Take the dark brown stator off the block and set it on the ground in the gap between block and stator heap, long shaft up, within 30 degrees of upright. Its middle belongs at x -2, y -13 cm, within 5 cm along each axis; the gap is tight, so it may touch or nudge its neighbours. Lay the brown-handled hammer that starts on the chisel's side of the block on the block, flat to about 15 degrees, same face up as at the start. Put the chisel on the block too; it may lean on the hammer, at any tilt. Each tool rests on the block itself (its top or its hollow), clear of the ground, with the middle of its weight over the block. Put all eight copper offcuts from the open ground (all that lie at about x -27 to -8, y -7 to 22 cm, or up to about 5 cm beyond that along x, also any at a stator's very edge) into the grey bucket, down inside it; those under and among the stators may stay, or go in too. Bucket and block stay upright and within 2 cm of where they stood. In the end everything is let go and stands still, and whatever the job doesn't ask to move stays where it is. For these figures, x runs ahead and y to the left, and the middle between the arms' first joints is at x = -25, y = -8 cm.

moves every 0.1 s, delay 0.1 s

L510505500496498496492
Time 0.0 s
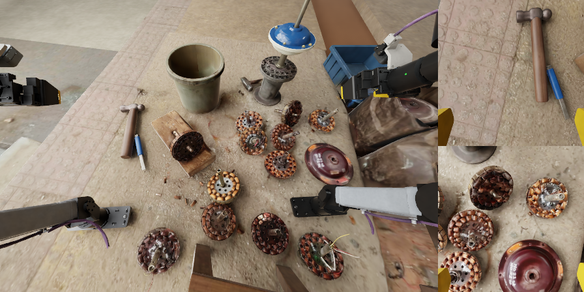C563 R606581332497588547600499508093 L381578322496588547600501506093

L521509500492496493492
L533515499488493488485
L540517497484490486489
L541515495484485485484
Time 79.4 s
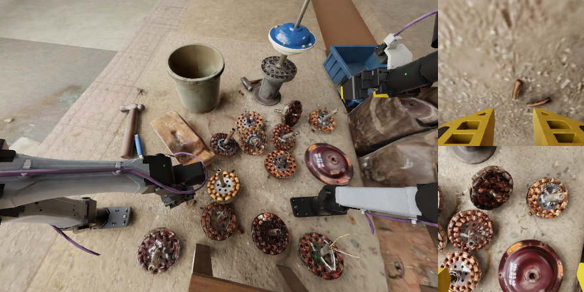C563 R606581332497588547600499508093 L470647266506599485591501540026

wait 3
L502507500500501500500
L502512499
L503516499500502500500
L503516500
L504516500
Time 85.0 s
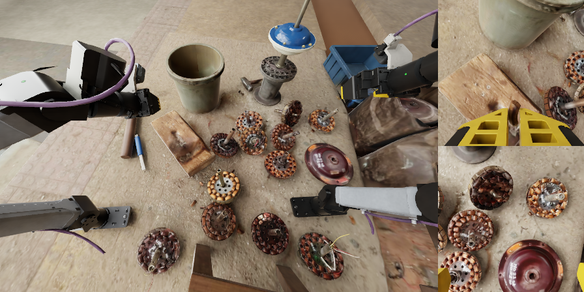C563 R606581332497588547600499508093 L453591333532570563594468488004

L523451550521507494497
L523451551521506494497
L523451551521506494497
L523453550520506495497
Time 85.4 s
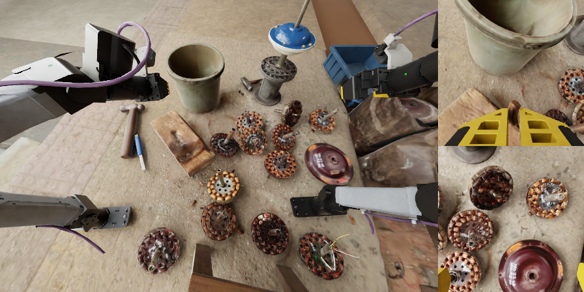C563 R606581332497588547600499508093 L459588345535564568593470481004

L522453550520506495497
L522453550520505495497
L521456550520505496497
L520457550519505497497
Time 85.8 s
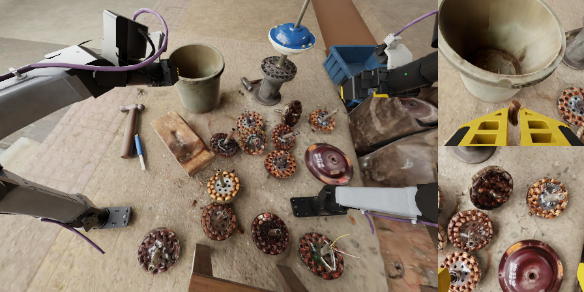C563 R606581332497588547600499508093 L465584358537558573593474474004

L519458550519506497497
L516467549517507500497
L513476548515507502497
L511481544512507504497
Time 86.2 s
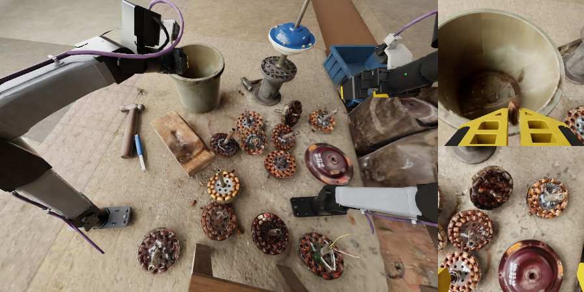C563 R606581332497588547600499508093 L472583373538553576592480467004

L507493537508508506497
L502500529505509507497
L498507522502509508497
L497506518501508507497
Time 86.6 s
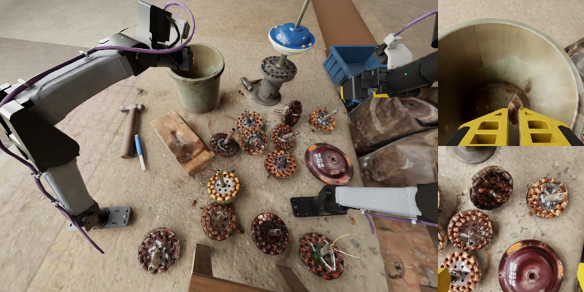C563 R606581332497588547600499508093 L475588384538554575592489461004

L498502516501507506497
L499498513501506504497
L498495512502506503497
L497494511502505502497
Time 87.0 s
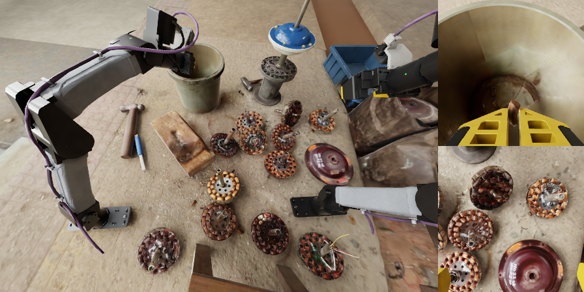C563 R606581332497588547600499508093 L475595387536560571590496457004

L497493511502504501497
L497491511503504500497
L498491511503504500497
L498488510503503499497
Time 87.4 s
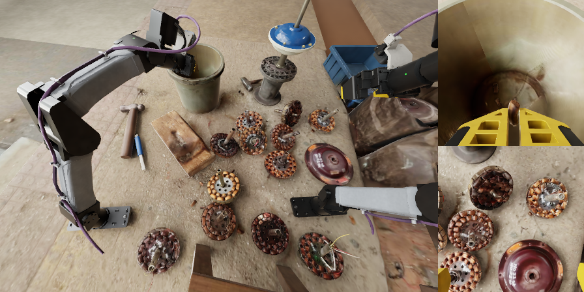C563 R606581332497588547600499508093 L475598389535563569589499455004

L498487511503503498497
L497488510503503498497
L497487509503503498497
L497486509504502497497
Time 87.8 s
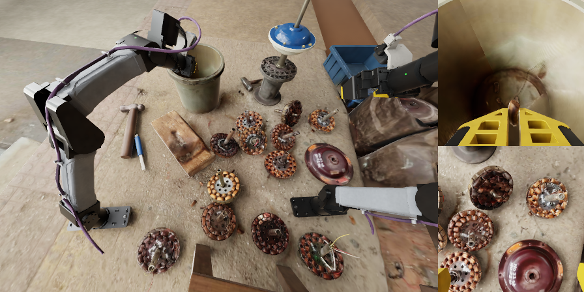C563 R606581332497588547600499508093 L475599389535565567588501453004

L498484508504502497523
L498483508504502496523
L498483508504502496517
L498483508504501496500
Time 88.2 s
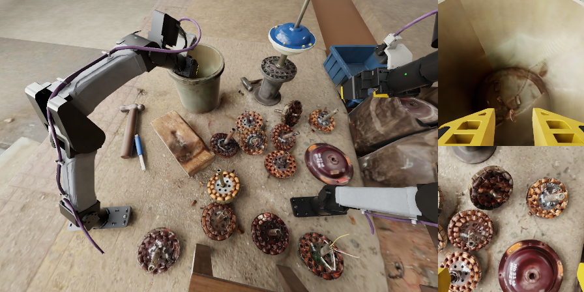C563 R606581332497588547600499508093 L475600390535565567588501453026

L498485507504501497500
L500490505503501498500
L502495502
L503497502
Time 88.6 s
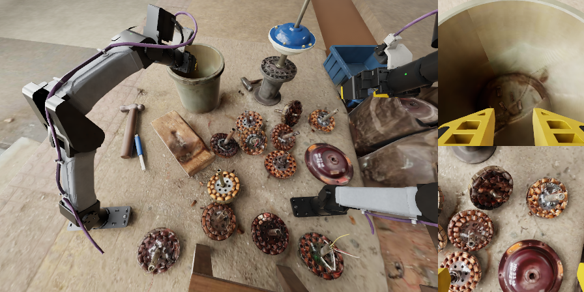C563 R606581332497588547600499508093 L474596391537563568588500452026

L502498502
L502498502
L501497502
L501497501
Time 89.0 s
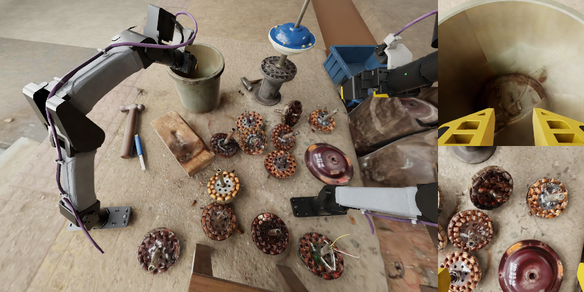C563 R606581332497588547600499508093 L474596391538563568587500451026

L501497501
L501498501
hold
hold
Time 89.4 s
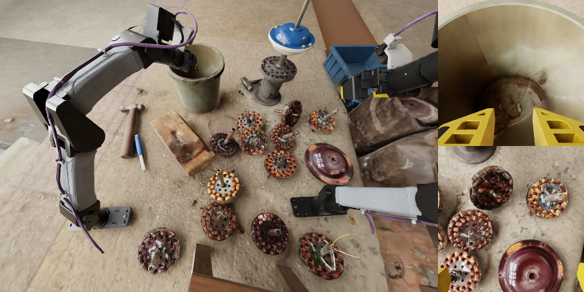C563 R606581332497588547600499508093 L474596392538562569587500451026

hold
L499490486498501502500
L497479473496503505500
L495470457493505508500
L492461444490507510500
L493469434487507510500
L491479429485506510500
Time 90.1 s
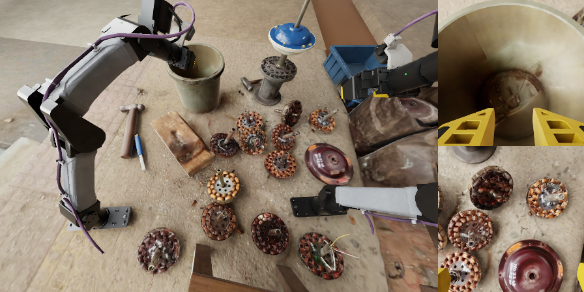C563 R606581332497588547600499508093 L474589386538566565586502448026

L489494428482505510500
L487501430481504509500
L486505431481503508500
L486507431481503507500
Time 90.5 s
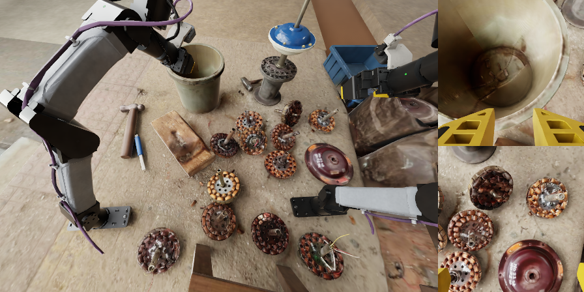C563 R606581332497588547600499508093 L473587371535576554583502444026

L488508431481502506500
L489508432482501504500
L489508432483501504500
L490510433485500503500
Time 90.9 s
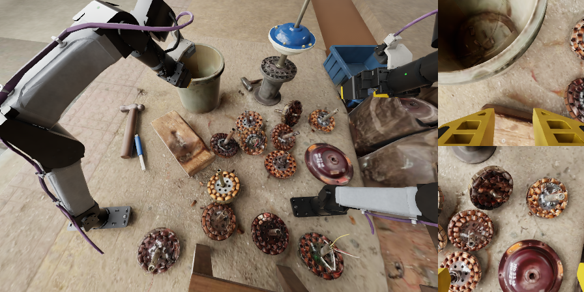C563 R606581332497588547600499508093 L472591356532585541580499441026

L491510435486500503500
L492511437488499502500
L493511441490499501500
L493513443491499501500
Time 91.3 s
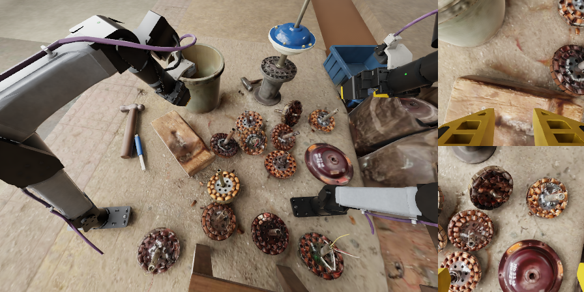C563 R606581332497588547600499508093 L471597340528591530579495439026

L496511447493499500500
L498511449494498499500
L498512449495498499500
L497513450496497499500
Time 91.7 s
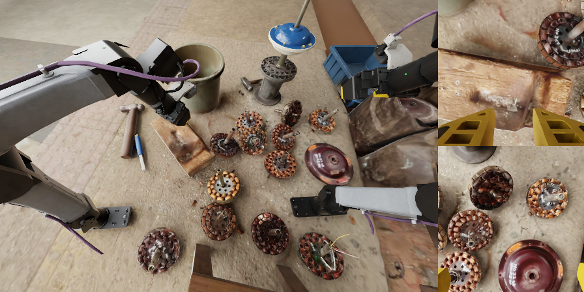C563 R606581332497588547600499508093 L471604326526594523578493438026

L496514452497497499500
L496515454498497499500
L495515456498496499500
L495516457498496500500
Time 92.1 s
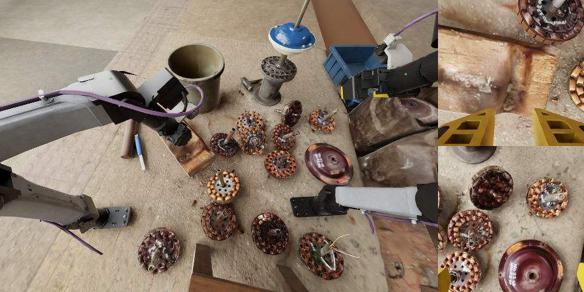C563 R606581332497588547600499508093 L473611312527595518577490437026

L495517458499496500500
L494518459500496500500
L493519459500495501500
L492519461501495501500
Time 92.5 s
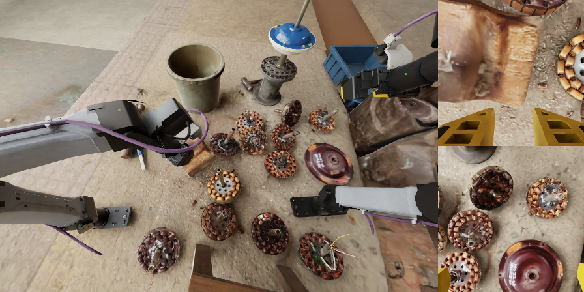C563 R606581332497588547600499508093 L474619298527595515576488436026

L492519463501495500500
L492520463501495500500
L492520464501494500500
L493520464501494500500
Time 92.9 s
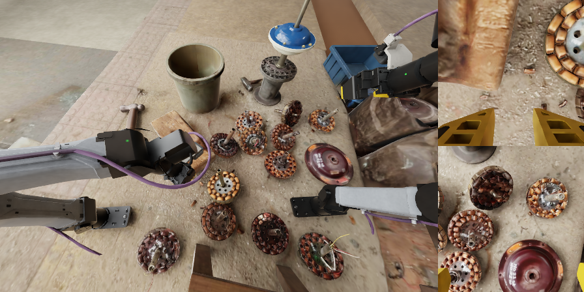C563 R606581332497588547600499508093 L475627286527595513575488435026

L492521465501494501500
L492521466501494501500
L492520469501494501500
L490515480501494501500
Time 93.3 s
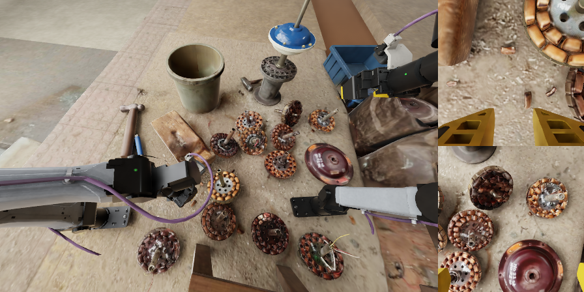C563 R606581332497588547600499508093 L477635273527596512575487435026

L490517486502494502500
L489519490502494502500
L488522489502495504500
L487523491501495505500
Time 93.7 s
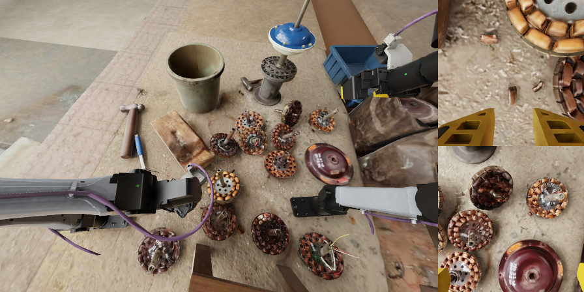C563 R606581332497588547600499508093 L479638268530595512575484436026

L487520494502496505500
L486518495502496505500
L485516495502496505500
L485516495502496505500
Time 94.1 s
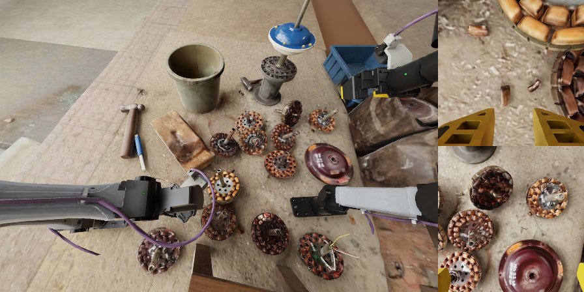C563 R606581332497588547600499508093 L480642265530595512576484437026

L484514497502497506500
L483515500502497506500
L483515502502497506500
L483514502502497506500
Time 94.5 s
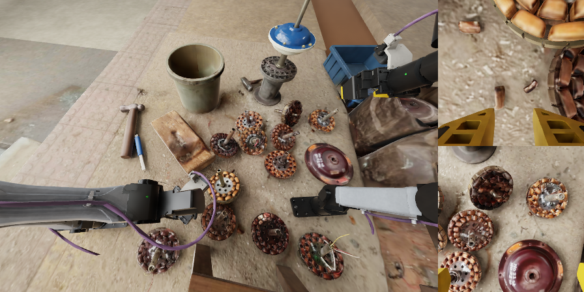C563 R606581332497588547600499508093 L481644264531594512576483437026

L482512502502497506500
L481510502502497506500
L481510502502497507500
L480510502502497507500
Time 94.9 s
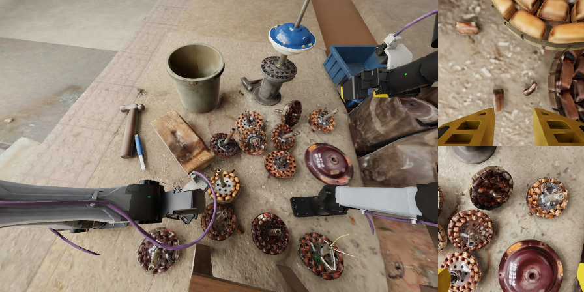C563 R606581332497588547600499508093 L481645264531594512576483437026

L480509502502497507500
L482508501502497506500
L486505501502498505500
L490502500501499504500
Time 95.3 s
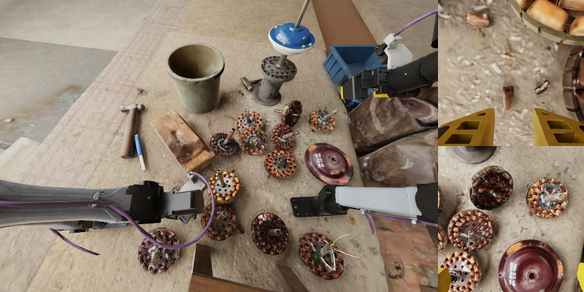C563 R606581332497588547600499508093 L478647264528595513577486438026

L494500499
L496499499
L498499499
L500498499
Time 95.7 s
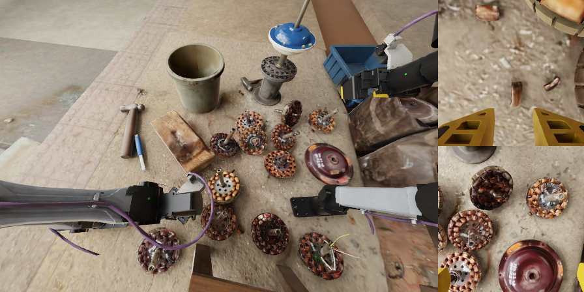C563 R606581332497588547600499508093 L476647264525596514578489439026

L501498499
L502498499
L502498500
L502498500
L502498500
L502498500
L502498500
L502498500
L502498500
L502498500
L502498500
L501498500
L505504501
L507508502500500498500
L508512502
L508513502
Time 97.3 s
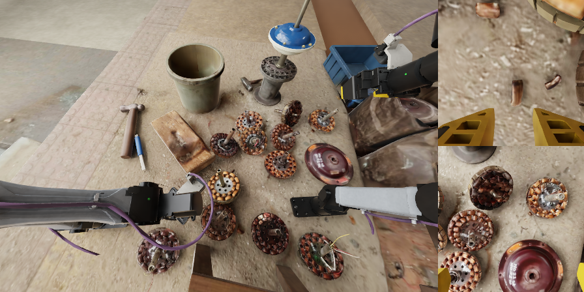C563 R606581332497588547600499508093 L476647264525596514578489439026

L506516502
L503516502
L502516502
L500514502
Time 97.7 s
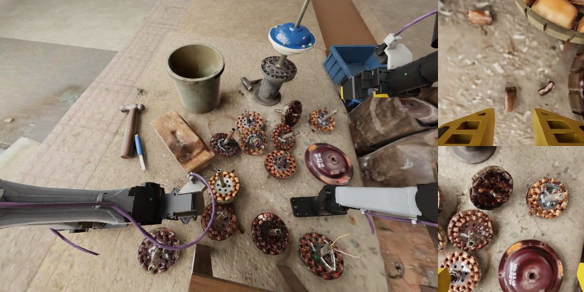C563 R606581332497588547600499508093 L478648264527595515578487439026

L500514502
L498514502
L498515502
L498515502500500503500
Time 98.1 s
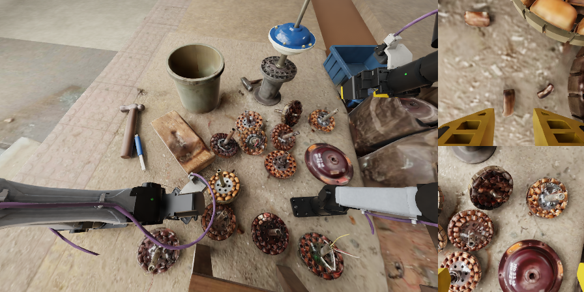C563 R606581332497588547600499508093 L479649264527595515578487439026

L499512501
L501510501
L502509502
L501507502
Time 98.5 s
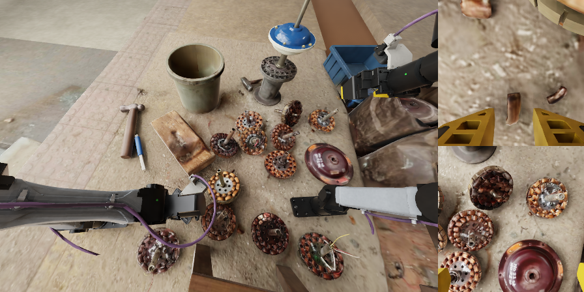C563 R606581332497588547600499508093 L478653264525596514578489439026

L501504502
L500502501
L500502501
L499502501
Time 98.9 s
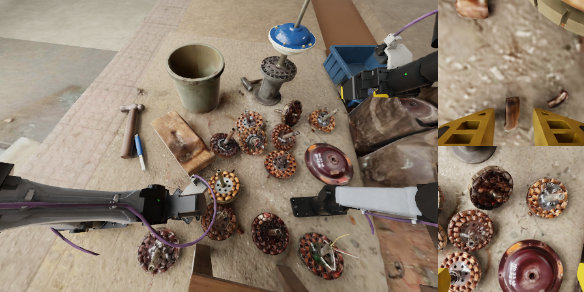C563 R606581332497588547600499508093 L479654264525596514578488439026

L499502501
L499502501
L499502501
L499501501
L499501501
L499501501
L499502501
L499502501
L499501501500500501474
L499501501500500501474
L499501500499500501491
